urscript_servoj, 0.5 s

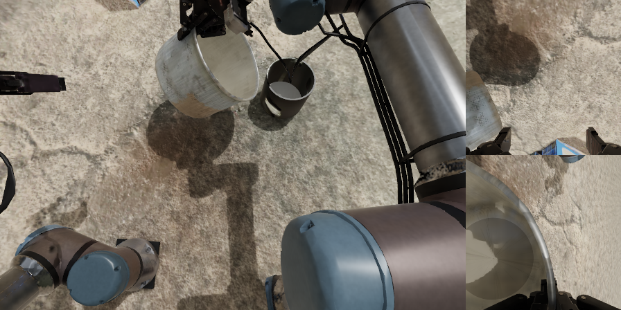R joints 100 -71 78 -96 -40 0, 560 137 357, -13 75 -65, -11 64 76, 4. L joints 73 -127 111 -103 -82 -16, 369 364 436, 51 -2 -86, -2 100 -3, 87. Camera 149 -18 830, 26 4 -96, 7 -100 -2
servoj([1.7451, -1.2378, 1.3594, -1.6750, -0.6977, 0.0007]) # right
rq_move(242) # right
servoj([1.2766, -2.2212, 1.9372, -1.7928, -1.4392, -0.2775]) # left
rq_move(2) # left

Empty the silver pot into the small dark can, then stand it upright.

servoj([1.6627, -1.2552, 1.3702, -1.5364, -0.5829, -0.1564]) # right
rq_move(254) # right
